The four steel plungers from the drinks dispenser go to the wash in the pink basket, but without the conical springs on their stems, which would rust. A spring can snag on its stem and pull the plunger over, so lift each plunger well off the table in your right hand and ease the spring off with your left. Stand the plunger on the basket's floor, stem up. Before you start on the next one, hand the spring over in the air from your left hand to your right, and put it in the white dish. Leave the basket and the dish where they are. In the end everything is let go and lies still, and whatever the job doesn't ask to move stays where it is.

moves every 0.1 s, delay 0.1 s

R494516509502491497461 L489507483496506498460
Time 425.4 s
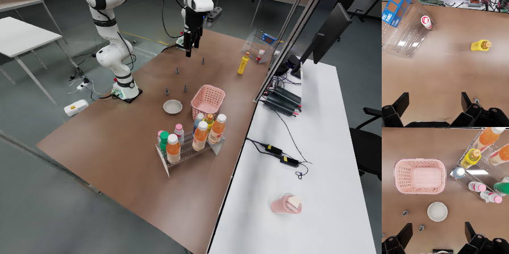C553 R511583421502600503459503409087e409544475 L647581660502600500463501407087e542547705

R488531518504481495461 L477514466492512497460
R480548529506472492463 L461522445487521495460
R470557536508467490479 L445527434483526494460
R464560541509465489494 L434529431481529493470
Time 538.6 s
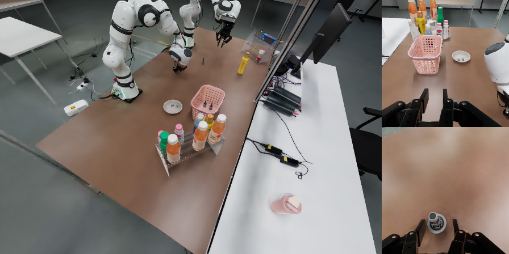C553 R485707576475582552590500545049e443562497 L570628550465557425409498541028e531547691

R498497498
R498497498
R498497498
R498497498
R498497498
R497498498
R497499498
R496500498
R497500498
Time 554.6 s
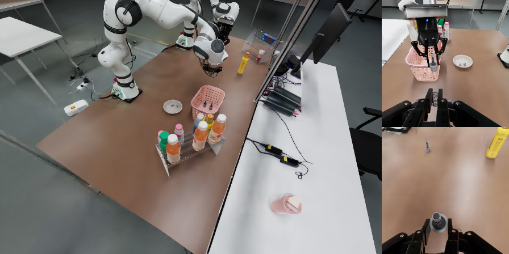C553 R552652489507581559599500489032e436557471 L565628537466557425409498540013e533551684

R479504407498476500490
R481508406498476500490
R486526421498480500490
R491542437498484501490
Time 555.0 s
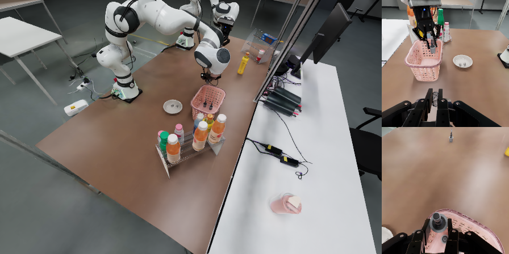C553 R544652462494581558599499511032e440563462 L565628537466557425409498540013e533551684

R496559463498490501490
R499567482498493502490
R500570493498496501490
R500569495497497500490
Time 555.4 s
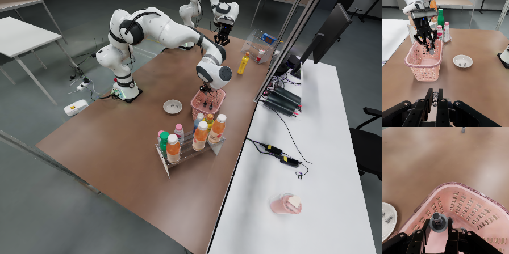C553 R543667454490580559598499518032e445571456 L565628537466557425409498540013e533551684

R499567495497498500490
R497567496497498500490
R496563496497498500490
R495559496497498500490
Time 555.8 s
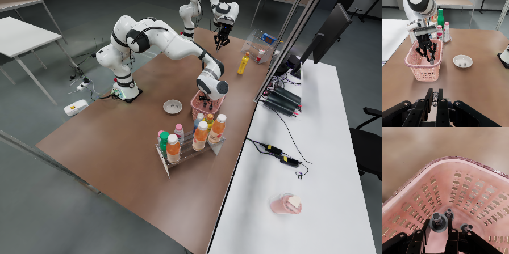C553 R545686453490580559598499518032e450579453 L565628537466557425409498540013e533551684

R495547496497498500490
R495535496497498500490
R496523496497498500490
R498516496497498500490
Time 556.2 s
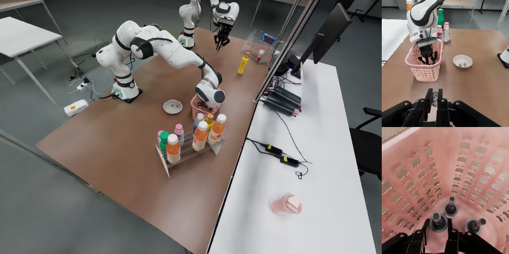C553 R544701454489580559598500518032e454586452 L565628537466557425409498540013e533551684

R498513495497498500490
R499513495497498500490
R499512495497498500490
R498510495497498500490
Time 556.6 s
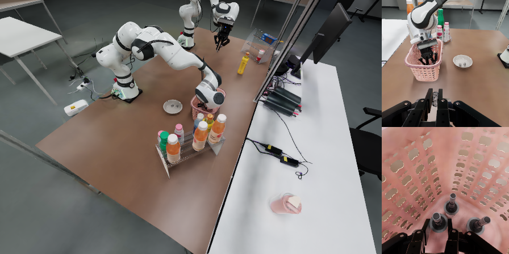C553 R544703454489580559598500518032e454587452 L565628537466557425409498540013e533551684

R498508495497497500490
R498506495497497499490
R498505495497498499490
R498505495497498500490
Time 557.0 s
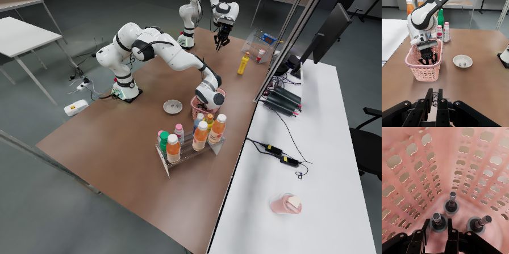C553 R544704453489580558598500519032e455588452 L565628537466557425409498540013e533551684

R498504497497498500490
R498503499
Re497500495
Re497500495
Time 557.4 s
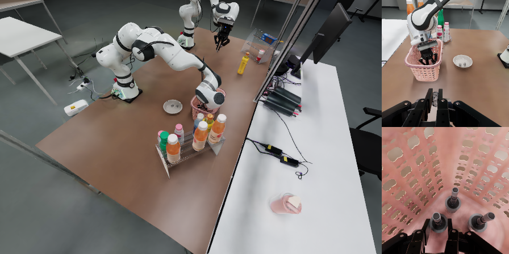C553 R543705452488582556598500521032e455588451 L565628537466557425409498540013e533551684

hold
R498499500
R498499499
R498499500
